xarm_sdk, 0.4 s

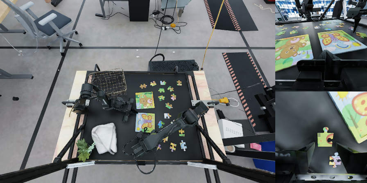R -245 -51 12, -1 0 -100, 70 -71 0, 58. L -24 27 14, -24 -90 -36, -96 26 -1, 0. Camera -247 14 910, 42 0 -91, 0 -100 0
right.set_servo_cartesian([-244.5, -51.5, 12.4, -180.0, 0.4, 44.5])
right.set_gripper_position(621)
left.set_servo_cartesian([-23.9, 26.6, 13.5, -178.7, -68.8, -106.5])
left.set_gripper_position(0)

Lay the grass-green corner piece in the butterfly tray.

right.set_gripper_position(378)
left.set_servo_cartesian([-24.5, 27.3, 10.7, -178.9, -68.1, -106.3])
